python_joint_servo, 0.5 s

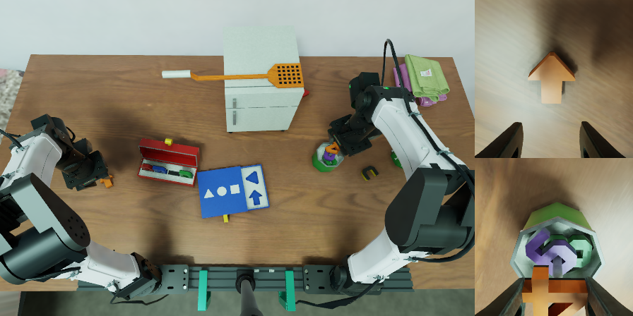R joints -2 109 84 -65 -1 64, 353 -265 106, 0 0 -100, -91 -40 0, 37. L joints 31 105 69 -55 0 2, 266 420 64, -2 -1 -100, 50 -87 0, 39. Camera 67 33 794, 34 -1 -94, 0 -100 1
right.servo_j([-0.031, 1.900, 1.458, -1.127, -0.009, 1.109])
right.gripper.move(0.037)
left.servo_j([0.545, 1.836, 1.197, -0.955, 0.002, 0.037])
left.gripper.move(0.039)

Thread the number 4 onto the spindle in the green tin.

right.servo_j([-0.029, 1.919, 1.468, -1.135, -0.006, 1.100])
right.gripper.move(0.031)
left.gripper.move(0.040)
